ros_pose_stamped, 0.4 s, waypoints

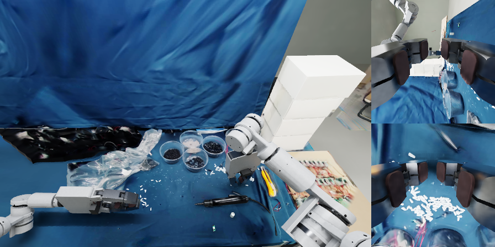R 505 -289 14, 3 -11 -99, -24 96 -12, 28. L 345 178 148, 1 -100 -1, 0 1 -100, 36. Base. Camera 58 1 864, 72 -1 -70, 0 -100 2
right_pose: {position: {x: 0.5046, y: -0.2887, z: 0.0140}, orientation: {x: -0.124, y: 0.991, z: -0.058, w: 0.008}}
right_gripper: {position: 0.0275}
left_pose: {position: {x: 0.3453, y: 0.1777, z: 0.1484}, orientation: {x: -0.001, y: 0.709, z: -0.705, w: 0.004}}
left_gripper: {position: 0.0365}
base: {forward: 0.0000, left: 0.0000, turn_left: 0.000}

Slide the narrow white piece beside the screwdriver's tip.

right_pose: {position: {x: 0.5049, y: -0.2879, z: 0.0107}, orientation: {x: -0.124, y: 0.991, z: -0.057, w: 0.008}}
right_gripper: {position: 0.0250}
left_pose: {position: {x: 0.3453, y: 0.1779, z: 0.1484}, orientation: {x: -0.001, y: 0.709, z: -0.705, w: 0.004}}
left_gripper: {position: 0.0358}
base: {forward: -0.0001, left: -0.0003, turn_left: 0.000}
